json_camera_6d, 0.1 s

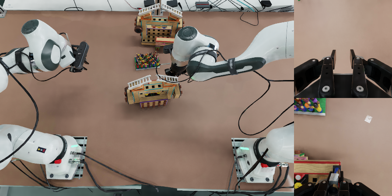R 160 -121 987, 2 32 95, 98 -19 4, 17. L -330 -172 945, 22 22 95, -26 95 -16, 31. Camera 1044, -1 -33 -95
{"right": {"position": [0.160, -0.121, 0.987], "rotation": [-0.192, -0.928, 0.319, 0.981, -0.188, 0.043], "gripper": 0.017}, "left": {"position": [-0.330, -0.172, 0.945], "rotation": [0.941, 0.208, -0.266, -0.256, 0.953, -0.161], "gripper": 0.031}}

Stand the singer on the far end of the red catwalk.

{"right": {"position": [0.156, -0.116, 0.998], "rotation": [-0.185, -0.929, 0.320, 0.983, -0.178, 0.052], "gripper": 0.000}, "left": {"position": [-0.330, -0.173, 0.945], "rotation": [0.941, 0.208, -0.266, -0.256, 0.953, -0.161], "gripper": 0.031}}
